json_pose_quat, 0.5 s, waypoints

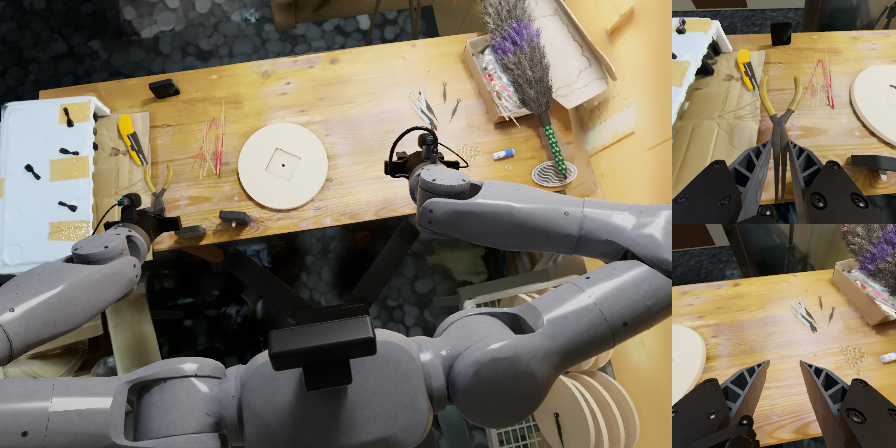R 389 -227 410, 61 -9 -79, -15 -99 -1, 34. L 360 321 374, 57 -4 -82, -7 -100 -1, 18. Camera 97 -17 1287, 19 -3 -98, -15 -99 0
{"right": {"position": [0.389, -0.227, 0.410], "rotation": [0.020, 0.943, -0.075, 0.325], "gripper": 0.034}, "left": {"position": [0.360, 0.321, 0.374], "rotation": [0.008, 0.953, -0.035, 0.301], "gripper": 0.018}}

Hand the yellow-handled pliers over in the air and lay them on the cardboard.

{"right": {"position": [0.386, -0.311, 0.378], "rotation": [0.148, 0.849, -0.410, 0.299]}, "left": {"position": [0.354, 0.385, 0.318], "rotation": [-0.016, 0.953, 0.050, 0.299], "gripper": 0.000}}
